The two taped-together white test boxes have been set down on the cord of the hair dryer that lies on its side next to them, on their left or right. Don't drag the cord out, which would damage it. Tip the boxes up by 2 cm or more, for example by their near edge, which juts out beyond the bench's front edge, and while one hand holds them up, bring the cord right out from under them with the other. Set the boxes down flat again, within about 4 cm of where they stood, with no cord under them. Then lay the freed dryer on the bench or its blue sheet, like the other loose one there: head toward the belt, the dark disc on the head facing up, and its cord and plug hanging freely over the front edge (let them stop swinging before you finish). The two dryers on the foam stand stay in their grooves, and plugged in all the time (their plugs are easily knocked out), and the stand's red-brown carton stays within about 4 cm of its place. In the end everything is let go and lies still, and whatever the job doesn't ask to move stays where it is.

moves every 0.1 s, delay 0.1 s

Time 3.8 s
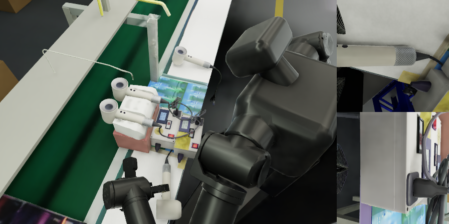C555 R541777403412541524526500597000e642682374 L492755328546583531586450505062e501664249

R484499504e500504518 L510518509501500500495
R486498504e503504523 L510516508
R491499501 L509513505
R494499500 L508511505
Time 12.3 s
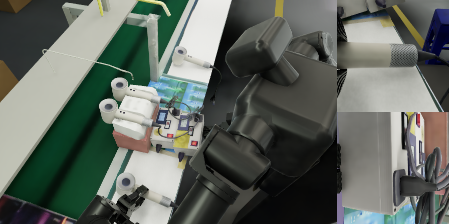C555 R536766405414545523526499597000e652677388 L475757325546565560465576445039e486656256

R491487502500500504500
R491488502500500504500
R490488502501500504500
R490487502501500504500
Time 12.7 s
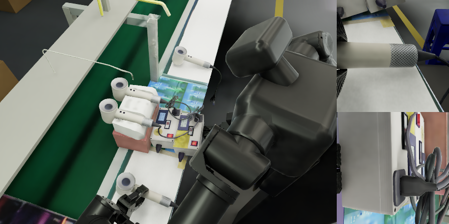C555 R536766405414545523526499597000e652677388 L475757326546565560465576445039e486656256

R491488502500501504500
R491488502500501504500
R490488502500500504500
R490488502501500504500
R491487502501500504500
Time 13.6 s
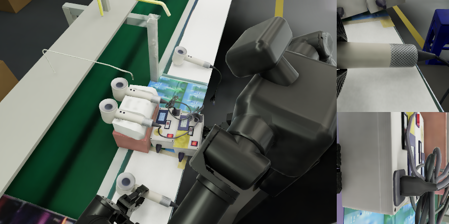C555 R536767405413544524526499597000e651677388 L475757326546565560465576445039e486656256

R493508502500500503500
R494509502
R494510501
R494509501
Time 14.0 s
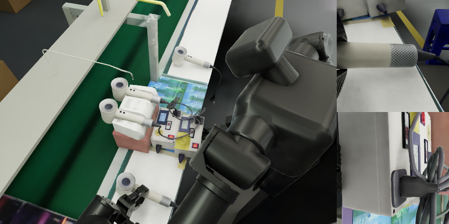C555 R536773405413543523526500597000e648680387 L475757326546565560465576445039e486656256

R493508501
R493506501
R494504501e490507507 L500502500
R496505501e491506509 L500503500
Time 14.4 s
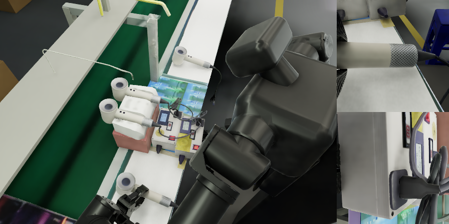C555 R535777405412542524526500596000e643683387 L475757326546565560465576445039e486656256

R498505501 L500506499
R500505501 L500509499
R501504500 L500508499
R502503500 L500507499
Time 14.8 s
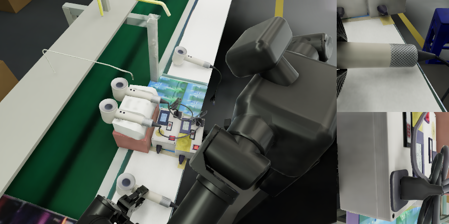C555 R534777405412540524526500597000e641685389 L475759326546565560465576446039e486658257

R502503499 L499505499
R502503499e500500507 L500504499
R502503499e500500507 L499503499
R502503500 L499503498
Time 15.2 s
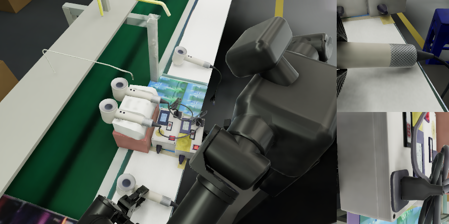C555 R534777405412540524527501596000e641685390 L475760326546564561465576446039e486659257

R502502500 L499502498
R502502501 L500502498
L500502498
L500502498
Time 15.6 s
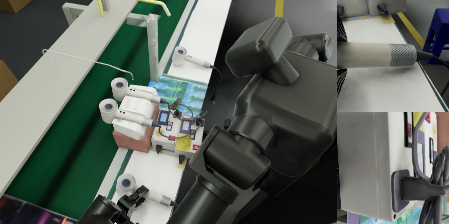C555 R534778405412540524526500597000e641685390 L475760326546564561465576446039e486659258

L500502498
L500501498
hold
R505500498 L500501499499500500519
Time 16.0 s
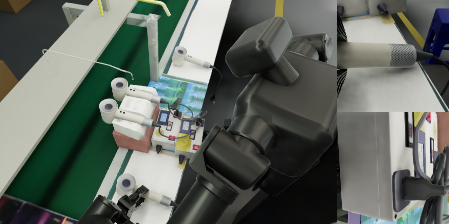C555 R534778405412541524526500597000e641685391 L475761326546564561465576446039e486659258

R509500497 L500501499499500500519
R520499493 L500500500500500500517
R529499490 L500499501500501500508
R534498488 L499497499
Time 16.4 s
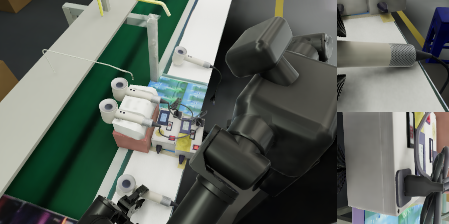C555 R538777404412540524526500596000e643684390 L474761325546565560465576445056e486659257

R534496489 L497494497
R525495492 L492487490
R517495495 L488481485
R507496498 L485475482
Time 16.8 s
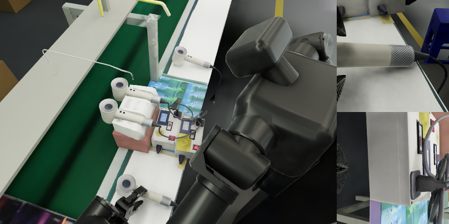C555 R550776400412541524526500597000e649680390 L473758323547565560465576445057e485656256

R503498499 L484471481
L485469482
L487470484
L492477490500500500505
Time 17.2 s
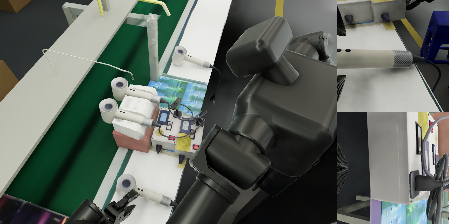C555 R551775400412541524526501597000e650679390 L466746315546565560465576445057e483648253

L496485493500500500505
L500494497
L500498499
hold
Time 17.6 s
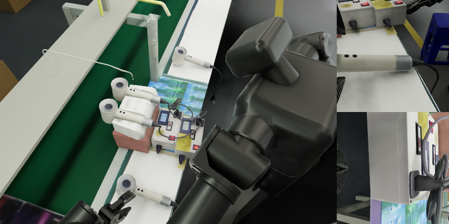C555 R551775400412541524526500597000e650679389 L464741313546565560464576445061e483643251

hold
hold
hold
hold
